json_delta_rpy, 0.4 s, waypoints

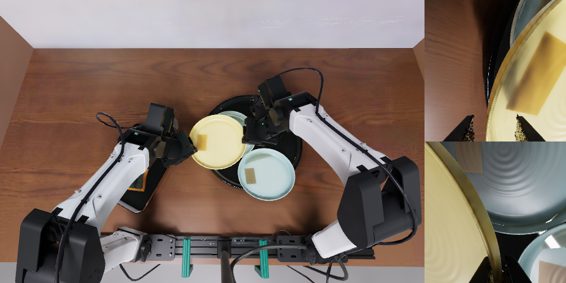R 312 -61 114, -1 43 -90, -1 -90 -43, 4. L 276 107 107, 18 -45 -88, 40 -78 48, 27. Camera 63 32 797, 34 1 -94, 1 -100 -1

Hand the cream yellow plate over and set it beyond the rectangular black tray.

{"right": {"position": {"x": 0.8, "y": -0.9, "z": 0.1}, "rotation": {"roll": -0.1, "pitch": -0.1, "yaw": -0.1}, "grip": 0.00}, "left": {"position": {"x": -1.2, "y": 1.7, "z": -2.9}, "rotation": {"roll": 0.5, "pitch": 0.1, "yaw": 0.2}, "grip": 0.00}}
